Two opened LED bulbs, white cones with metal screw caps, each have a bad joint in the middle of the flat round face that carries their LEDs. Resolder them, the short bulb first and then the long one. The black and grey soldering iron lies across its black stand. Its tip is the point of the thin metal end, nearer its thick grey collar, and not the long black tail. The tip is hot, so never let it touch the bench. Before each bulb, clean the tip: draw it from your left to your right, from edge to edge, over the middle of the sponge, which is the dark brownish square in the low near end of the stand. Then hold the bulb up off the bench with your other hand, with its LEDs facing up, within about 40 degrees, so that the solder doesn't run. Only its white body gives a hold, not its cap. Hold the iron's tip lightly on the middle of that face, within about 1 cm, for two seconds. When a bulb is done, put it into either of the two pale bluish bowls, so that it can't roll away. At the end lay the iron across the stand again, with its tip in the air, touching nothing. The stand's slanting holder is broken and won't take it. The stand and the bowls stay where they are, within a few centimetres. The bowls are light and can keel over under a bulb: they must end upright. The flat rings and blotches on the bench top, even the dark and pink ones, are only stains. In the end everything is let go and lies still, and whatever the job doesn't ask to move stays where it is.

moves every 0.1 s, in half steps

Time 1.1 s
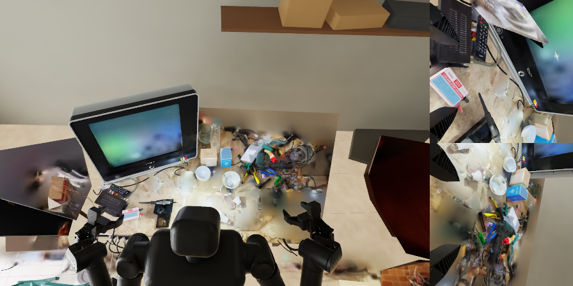C555 R598775348469558575593501538095e587778241 L378808352529558576592503462095e411788239

L506500501497494496500
L512500502496490495500
L528496506491480491500
L536496508486470483500e501506507
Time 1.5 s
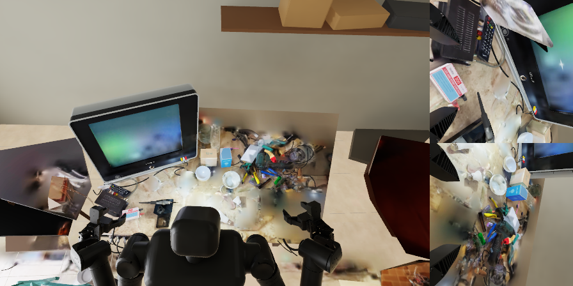C555 R598775348469558575593501538095e587778241 L381808353523561576596495474094e413790241

L552492512484464480500e497520530
L558492511479460480500
L565488515494464478500
L540484515498480487500
